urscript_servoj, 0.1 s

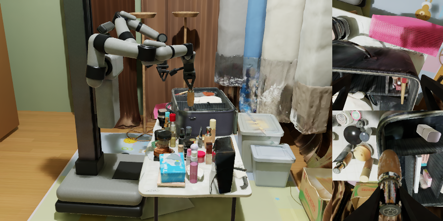R joints -83 15 -67 -83 -16 -33 -82, 432 96 300, 11 1 -99, -5 100 0, 24. L joints -34 124 -37 -127 -52 -60 -18, 240 409 263, 1 0 -100, -26 97 -1, 90. Camera 494 -1752 829, -10 93 -34, 99 11 0
servoj([-1.4403, 0.2534, -1.1731, -1.4557, -0.2751, -0.5709, -1.4253]) # right
rq_move(187) # right
servoj([-0.5925, 2.1686, -0.6467, -2.2108, -0.9154, -1.0484, -0.3087]) # left
rq_move(1) # left

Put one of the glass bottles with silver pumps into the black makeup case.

servoj([-1.4414, 0.1743, -1.1682, -1.4054, -0.2948, -0.6494, -1.4156]) # right
rq_move(205) # right
